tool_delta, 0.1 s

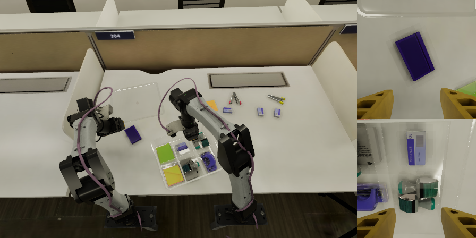R 32 782 420, 3 100 -2, -35 3 93, 43. L -299 773 442, 25 88 40, 93 -34 15, 44. Camera 915, -2 84 54, 100 2 0

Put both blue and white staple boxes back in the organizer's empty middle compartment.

R500497487498501500501 L500500500500500500501
